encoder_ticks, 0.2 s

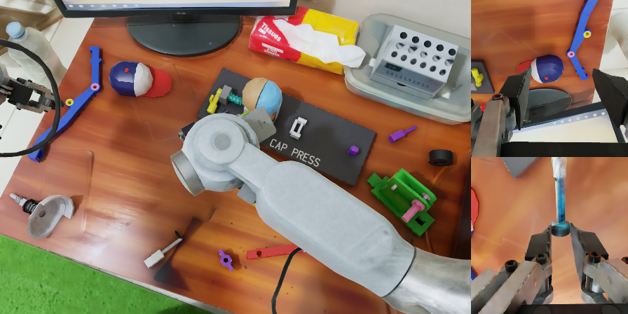R joints 2 81 -50 87 148 23 70, 474 164 52, 26 30 -92, -58 -71 -39, 16. L joints 77 54 -16 -113 42 -26 -1, 431 387 207, 31 -4 -95, 11 99 -1, 55. Camera 240 4 842, 29 10 -95, 32 -95 0
2073,2964,1477,3036,3735,2308,2839,16,2926,2664,1869,757,2529,1756,2034,55

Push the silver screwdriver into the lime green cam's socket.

2074,2959,1483,3029,3739,2295,2837,0,2926,2664,1869,757,2529,1756,2034,55
